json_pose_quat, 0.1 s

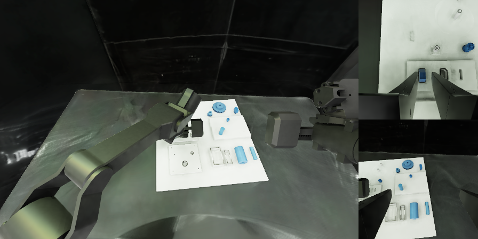R 353 -248 280, 76 1 -65, 1 -100 0, 86. L 459 23 59, 46 4 -89, 8 -100 0, 17. Camera 153 -3 551, 59 2 -81, 2 -100 -1
{"right": {"position": [0.353, -0.248, 0.280], "rotation": [0.003, -0.908, -0.007, -0.420], "gripper": 0.086}, "left": {"position": [0.459, 0.023, 0.059], "rotation": [0.010, -0.970, -0.040, -0.239], "gripper": 0.017}}

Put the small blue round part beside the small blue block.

{"right": {"rotation": [0.002, -0.907, -0.006, -0.420]}, "left": {"position": [0.472, 0.002, 0.057], "rotation": [-0.013, -0.969, 0.048, -0.242], "gripper": 0.018}}
